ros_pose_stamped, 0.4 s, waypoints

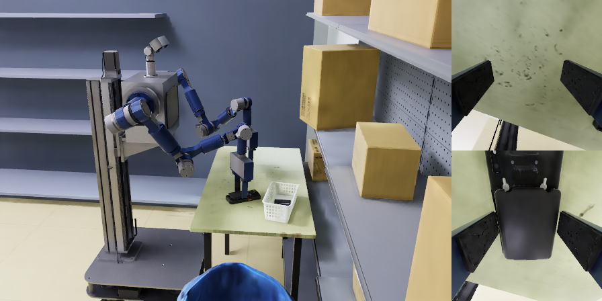R 413 -90 38, 0 -1 -100, 49 -87 1, 66. L 422 189 87, 0 0 -100, 50 -87 0, 79. Camera 519 -1776 857, -10 93 -34, 99 10 0
right_pose: {position: {x: 0.4130, y: -0.0900, z: 0.0383}, orientation: {x: 0.968, y: 0.251, z: -0.003, w: 0.005}}
right_gripper: {position: 0.0661}
left_pose: {position: {x: 0.4216, y: 0.1892, z: 0.0866}, orientation: {x: 0.966, y: 0.260, z: 0.001, w: 0.000}}
left_gripper: {position: 0.0794}

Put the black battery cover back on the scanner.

right_pose: {position: {x: 0.4114, y: -0.0878, z: 0.0353}, orientation: {x: 0.968, y: 0.251, z: -0.004, w: 0.004}}
right_gripper: {position: 0.0520}
left_pose: {position: {x: 0.4198, y: 0.1845, z: 0.0864}, orientation: {x: 0.967, y: 0.256, z: 0.000, w: 0.006}}
left_gripper: {position: 0.0798}
